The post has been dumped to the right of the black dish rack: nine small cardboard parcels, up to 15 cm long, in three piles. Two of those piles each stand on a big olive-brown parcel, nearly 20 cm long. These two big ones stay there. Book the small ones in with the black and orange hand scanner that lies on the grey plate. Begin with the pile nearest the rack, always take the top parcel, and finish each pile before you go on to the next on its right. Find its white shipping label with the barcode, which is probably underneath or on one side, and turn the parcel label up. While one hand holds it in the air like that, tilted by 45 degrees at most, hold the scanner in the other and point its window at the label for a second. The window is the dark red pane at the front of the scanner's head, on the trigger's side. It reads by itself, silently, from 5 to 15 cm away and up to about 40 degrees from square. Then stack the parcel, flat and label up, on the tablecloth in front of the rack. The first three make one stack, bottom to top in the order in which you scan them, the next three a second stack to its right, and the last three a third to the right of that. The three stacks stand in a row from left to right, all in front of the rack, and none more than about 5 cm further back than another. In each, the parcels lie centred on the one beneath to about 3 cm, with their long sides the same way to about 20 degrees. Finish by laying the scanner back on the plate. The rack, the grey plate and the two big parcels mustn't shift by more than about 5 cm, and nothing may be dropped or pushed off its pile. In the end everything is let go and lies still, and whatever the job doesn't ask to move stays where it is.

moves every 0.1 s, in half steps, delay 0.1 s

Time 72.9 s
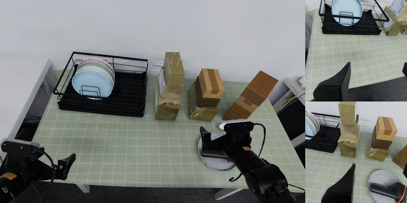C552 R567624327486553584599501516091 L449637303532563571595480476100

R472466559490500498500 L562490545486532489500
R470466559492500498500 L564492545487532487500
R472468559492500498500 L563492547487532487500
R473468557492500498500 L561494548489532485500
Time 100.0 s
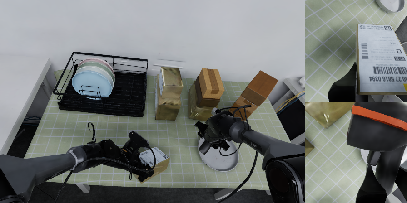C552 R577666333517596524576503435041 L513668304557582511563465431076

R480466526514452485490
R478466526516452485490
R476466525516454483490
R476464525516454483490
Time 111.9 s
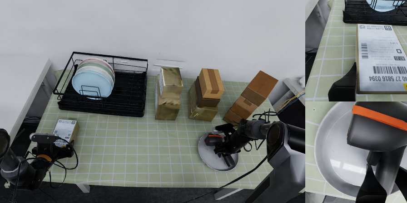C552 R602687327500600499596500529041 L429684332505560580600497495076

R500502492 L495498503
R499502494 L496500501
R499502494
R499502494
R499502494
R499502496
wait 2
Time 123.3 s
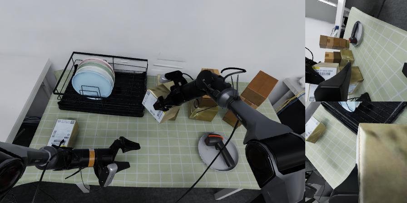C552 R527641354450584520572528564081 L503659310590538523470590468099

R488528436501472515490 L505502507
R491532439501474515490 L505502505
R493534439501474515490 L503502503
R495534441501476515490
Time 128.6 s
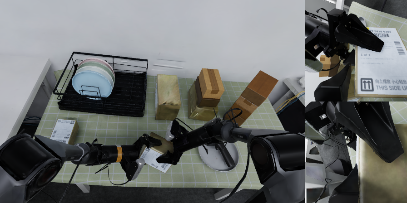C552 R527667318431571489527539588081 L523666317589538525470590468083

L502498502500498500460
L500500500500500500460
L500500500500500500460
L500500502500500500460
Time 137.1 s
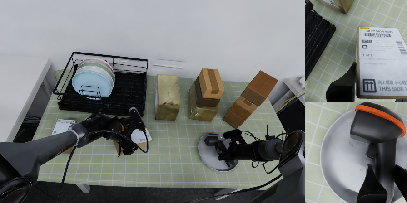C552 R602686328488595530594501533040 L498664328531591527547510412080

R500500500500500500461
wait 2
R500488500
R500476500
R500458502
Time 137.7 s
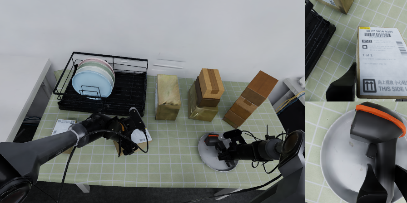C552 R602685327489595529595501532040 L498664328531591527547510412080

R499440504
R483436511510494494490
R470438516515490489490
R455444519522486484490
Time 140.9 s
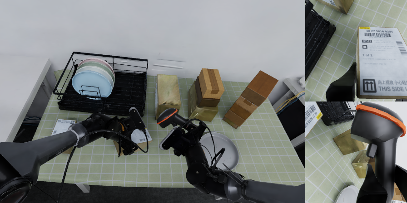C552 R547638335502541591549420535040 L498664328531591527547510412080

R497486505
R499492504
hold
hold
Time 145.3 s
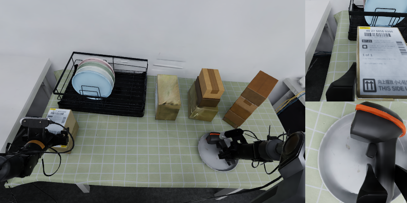C552 R603685329491594533596499529040 L427664335502560580600499498080

R484508490498500508490 L501506496
R484508488496500507490 L501506496
R484510488496502507490 L501504496
R486508491497502505490 L501504496
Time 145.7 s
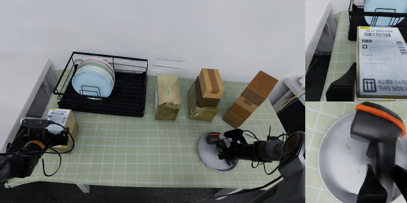C552 R602685328490594532596500529039 L427664335502560580600499498080

R489504493 L501504496
R492500498 L501504496
R492500498 L500504498
R492500498
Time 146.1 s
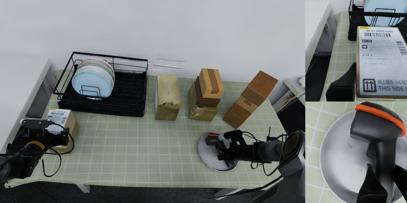C552 R602686327490594532596501528039 L427664335502560580600499498080

R494500499
R494500499
R496500499
R496500499
R496500499
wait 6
R500500500500498500531 L500500498500500500521
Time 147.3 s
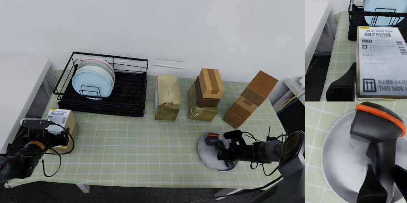C552 R601686327489594532596502528041 L427664335502560580600499498081

R500500500500498500531 L500500498500500500521
R502500500500500500526 L500500498500500500517
R506500501500500498507
R508500502 L499496504
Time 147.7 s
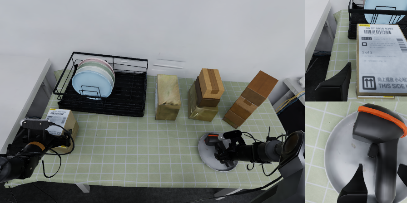C552 R600686327487594532596503528069 L427665334502561579600499498099

R506500501 L499496504
R506500501 L499496504
R506500501 L500496502
R504500501 L500496502
R506486499 L499490494
R507472495 L500484484
R508452492 L500474471
R506436491 L500470463
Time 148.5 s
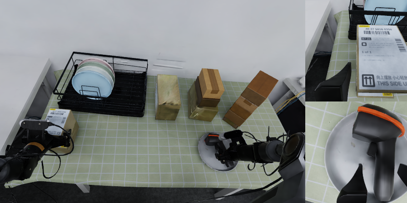C552 R601681326488594532596502529069 L427662332502560580600499499099

R502432500 L500468455
R500432508502502502500 L499468449
R497436524502504502530 L500466447
R492440535503504503530 L500466447
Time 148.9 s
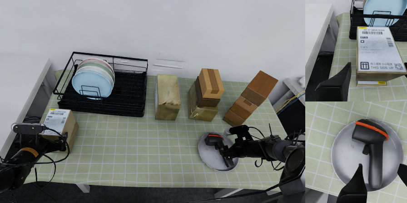C552 R601672328488594533596502528082 L427657325502559580600499499099

R490444545503504503517 L500468453
R489446549503504503500 L501470457
R487446550502506502500 L500470473
R487446550502506502500 L499470487
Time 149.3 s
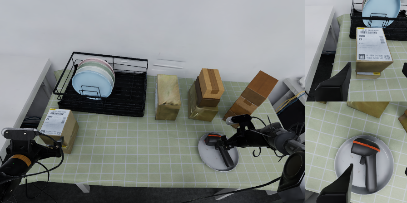C552 R600664336487593535597504526099 L427652319502559580600499498099

R487448550502506502500 L497480497
R487448550502506502500 L497484503
R487452550502506502500 L497490503
R487454550502506502500 L497490503
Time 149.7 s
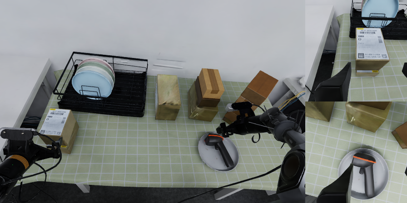C552 R597655344487592537597504523099 L427650318502561579600499498099

R487456550500508502500 L497490503
R487456550500508500500 L497490503
R487456550500508500500 L498492502
R487456550502508500500 L498494502
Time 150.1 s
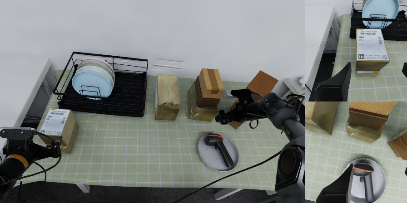C552 R595647354488592538598504519099 L427649319502560580600499498099

R487456550502508500500 L498498500
R485456550502508500500
R485456550500508500500
R484454552500508500500
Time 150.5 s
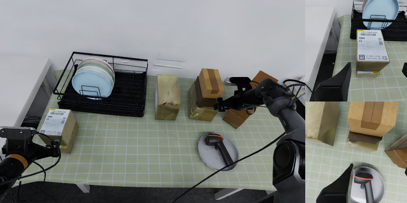C552 R593640362490591540599504515099 L427649319502560580600499498099

R485454550502510498500
R485456550502510498500
R487456550502510498500
R486456552502510498500
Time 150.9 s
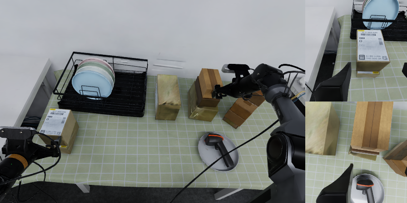C552 R590633371492591542599504511099 L427649319502560580600499499099

R484456552502510498500
R484458552505510497500
R484460554505512497500
R484464554505512497500
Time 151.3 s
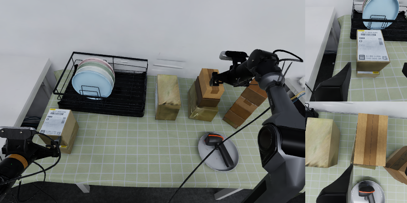C552 R587627380495590544600502506099 L427649319502560580600499499099

R490476537502508498500
R493490533502506498500
R495498534502506498500
R497500534502506498500
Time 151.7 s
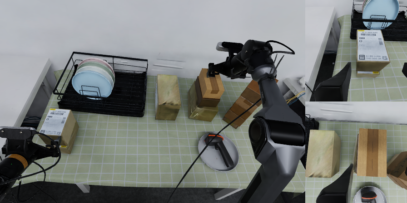C552 R585624387497589546600502502099 L427649319502560580600499499099

R498506526
R498510518
R501512515
R501510515
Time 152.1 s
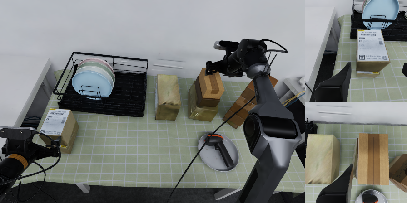C552 R585627390498590544600502501099 L427649319502560580600499499099

R500508516
R502506519507502497500
R502502519507502497500
R503500515507500497500
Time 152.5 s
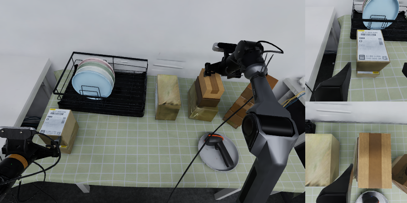C552 R585629391499589545600501500099 L427649319502560580600499499099

R500500510
R500496508
R501496506
R501498506
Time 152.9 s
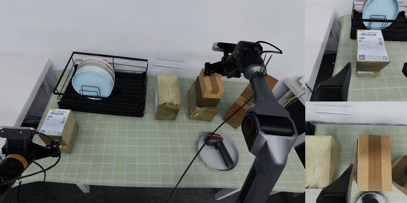C552 R585629392499589546600501500099 L427649319502560580600499499099

R501498506
R501498504
hold
hold
hold
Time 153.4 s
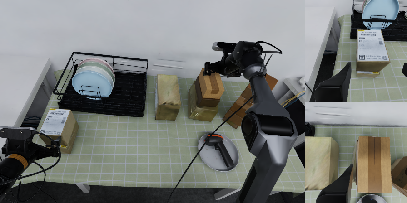C552 R585629392499588547600501500099 L427649319502560580600499499099

R499514504
R498528510
R497534512
R499536512
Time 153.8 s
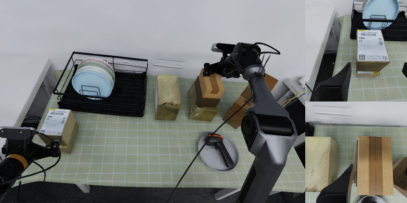C552 R585632393499588547600501501099 L427649319502560580600499499099

R499530514
R501526515
R500530518502502502500
R499534522
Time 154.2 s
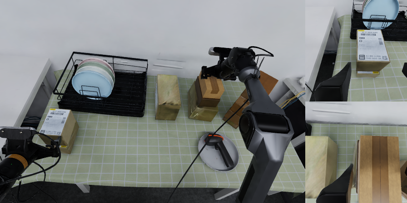C552 R585638396499588547600501501099 L427649319502560580600499499099

R499536522501504504500
R500536520501504504500
R499520514
R498506510
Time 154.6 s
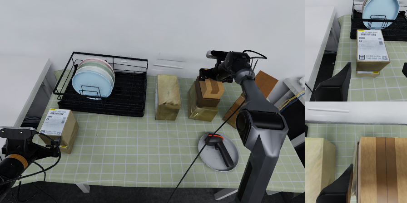C552 R585644398499588547600501499099 L427649319502560580600499499099

R497498503503500505460
R497496503503500503460
R496496501502500502460
R496496501502502502460
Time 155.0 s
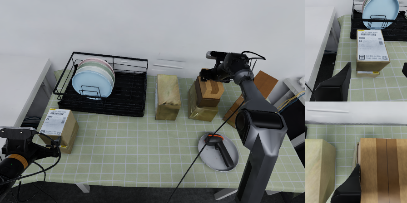C552 R585644399499588547600501499078 L427649319502560580600499499099

R496496501502500502460
R498496502502500502460
R498496502
R498496502
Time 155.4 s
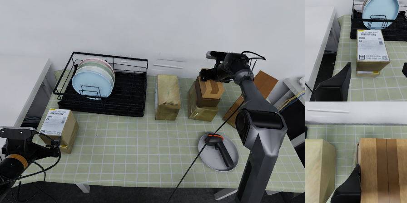C552 R585644399499588547600502499078 L427649319502560580600499499099

R498482500 L519494506496494489500
R498468500 L537488510492490480500
R493454494499502506490 L552480514490486471500
R487446487498504510490 L558474515487484464500
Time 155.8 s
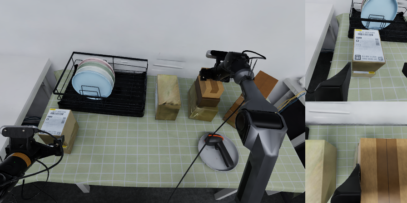C552 R584641399497588547600504499078 L433647320505562578599489503099

R471454475495506521490 L564472516484482460500
R460460469493510529490 L564472514482482459500
R449466462494512538490 L565472512480484459500
R446474457491514539490 L565474510480486459500
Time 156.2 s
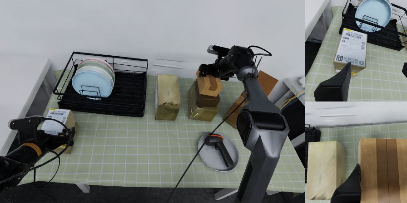C552 R578636395487588545598517494078 L441642322510566575595471512099

R444484455491514541490 L569476511479488456500
R444490455488514543490 L570478509477490458500
R444490455488514543490 L572476510477492458500
R444490459490514543490 L572476510477492458500
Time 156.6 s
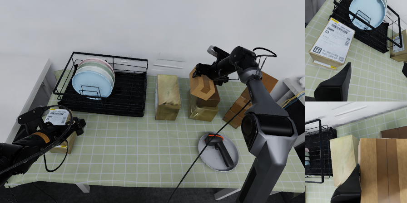C552 R568636388470586541591539484078 L452637325521569569584451523099

R445488461491514541490 L572474510477494456500
R447488464491516541490 L574474510477494456500
R446488465491516541490 L574472508476496454500
R444488465491516541490 L574470508476498454500
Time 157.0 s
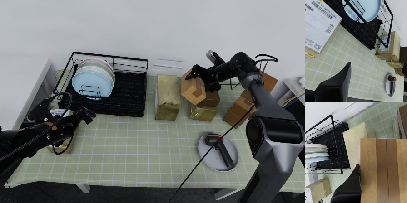C552 R559636381455580538578557474078 L462632327534569563568435534099

R442488465491516541490 L574468508476498454500
R440488464489514541490 L574468510477498454500
R438488464489514541490 L571468512477498454500
R436488463489514541490 L573468512478498452500
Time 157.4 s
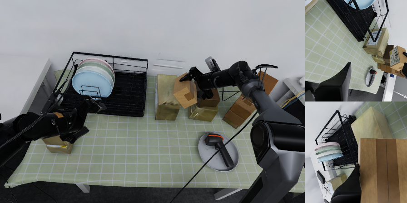C552 R550636375441572538561570462078 L472627329549566557549425544099

R436488463487514540490 L574466510476500452500
R436488465487514540490 L573464512476500452500
R436486463487514540490 L575464513478502452500
R436486463487514540490 L575464513478502452500
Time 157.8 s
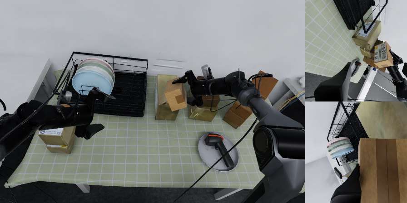C552 R540636368431561539541577451078 L482622332564558551527421555099

R436486463487514540490 L577466515477502454500
R438484464487512538490 L579466515479502454500
R456484476492508527490 L557476511487502468500
R460484477494506525490 L551486511491504477500
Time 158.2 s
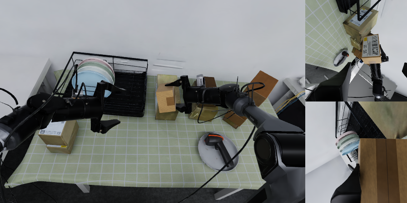C552 R530636363423550541519578441078 L492618336574547548507423564099

R460484477495506523490 L547492510493506484500
R462486477495506523490 L546494512495506487500
R471484483496502518490 L537494508496506489500
R475484484497500516490 L529496507498504491500
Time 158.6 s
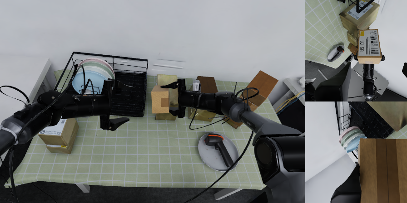C552 R525636360421544543509577437078 L497618338577544546503425566099

R477486485497500514490 L525498506499504496500
R477486485497500514490 L525500506
R477486485499500514490 L523500507
R477484485499500512490 L521500507
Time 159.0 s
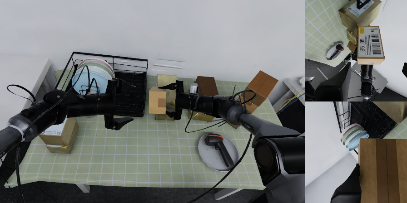C552 R523636358420541544502575434078 L500618339578544545503425567099

R479484485499500512490 L521500509
R480484487499500512490 L519500506
R486486491502498509490 L518498504
R489486493503498507490 L514496501
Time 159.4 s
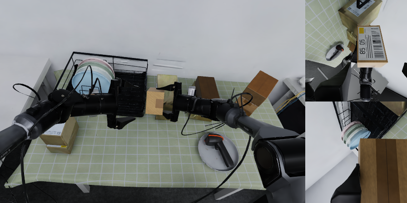C552 R521635357419538545498574433078 L501619340578544545503425567099

R493486494503496505490 L512494501
R493486494503496505490 L510494500
R493486494503496503490 L510494500
R493486494503494503490 L510496500
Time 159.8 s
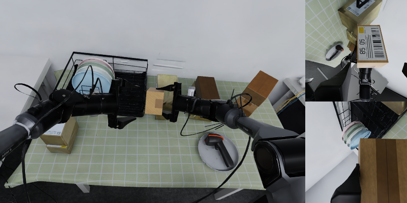C552 R521635357419538545497574433078 L502619340578543545503425566099

R493488494503496503490 L506498499
R493490496
R495492497
R497494497
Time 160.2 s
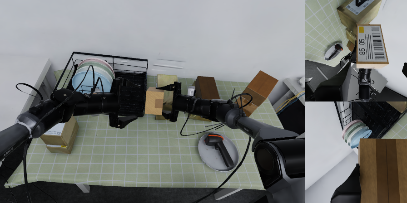C552 R520634357418537545498575434078 L502619340578543545503425566099

R498496500
hold
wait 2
L515506505500502498500
L528514510501502496500
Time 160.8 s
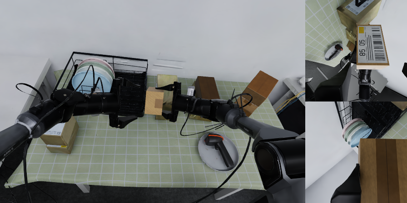C552 R520634356418536544498575434078 L504619340579542544503425566099

L534516514
L532514513
L531514519500500498500
L534514522501500496500
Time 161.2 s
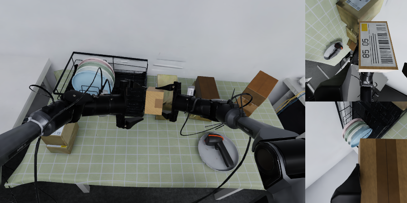C552 R520634356418536544498575434078 L509622342580541543503425566099

L536516522499502496500
L535514518
L529512517499502496500
L524508513
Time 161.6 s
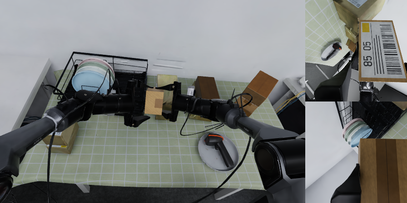C552 R520634356418536544498575434078 L515625345582540542502426567099

L518506512
L516504510500500498500
L514504509
L514506509500500498500
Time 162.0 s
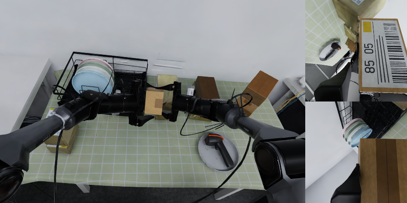C552 R520634356418536544498575434078 L518626347582539541501426567099

L514506509
L511504507500500498500
L505502503500500498460
L502498502500500498460
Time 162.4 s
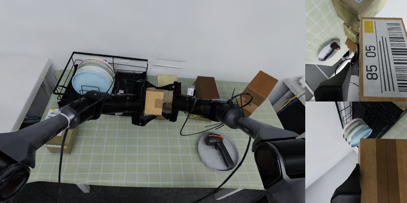C552 R520634356418536544498575434078 L520627348583538541501426567082

L500498502500500500460
L500502498500502500460
L500502498500502500460
L501502496500502500460
